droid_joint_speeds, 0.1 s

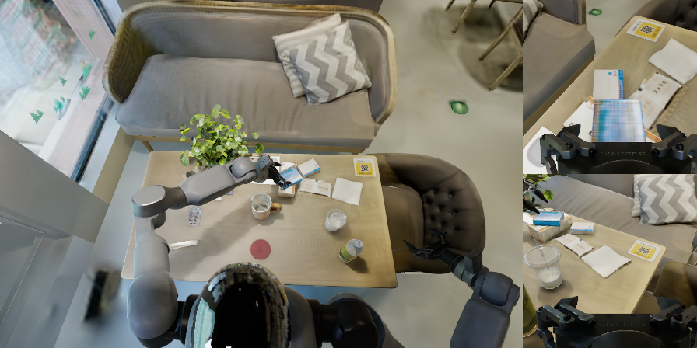R joints -116 41 85 86 30 -8 -68, 305 -580 213, 71 38 -59, 50 -87 4, 102. L joints 2 -65 62 -72 -67 29 8, 595 -112 110, 33 -61 -72, -87 -49 1, 100. Camera 12 -33 1296, 44 3 -90, 3 -100 -2

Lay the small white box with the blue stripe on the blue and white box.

[0.04, -0.21, -0.22, 0.16, -0.19, -0.03, 0.18, 0.00, -0.12, 0.37, 0.02, -0.38, 0.02, 0.11, 0.09, 0.08]
